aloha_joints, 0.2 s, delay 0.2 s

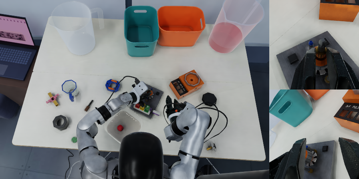R joints -114 -38 146 -36 -108 -75 77, 333 -145 119, 96 10 -26, -9 -78 -62, 42. L joints -67 31 -59 19 -59 23 -7, 385 -43 71, 50 -71 -49, -82 -58 1, 13. Camera -16 21 990, 41 1 -91, 5 -100 1
[-1.170, 0.543, -1.030, 0.336, -1.036, 0.407, -0.120, 0.16, -1.988, -0.663, 2.543, -0.627, -1.892, -1.317, 1.345, 0.50]

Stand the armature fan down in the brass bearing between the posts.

[-1.170, 0.538, -1.040, 0.343, -1.036, 0.414, -0.121, 0.00, -1.988, -0.663, 2.543, -0.627, -1.892, -1.317, 1.345, 0.51]
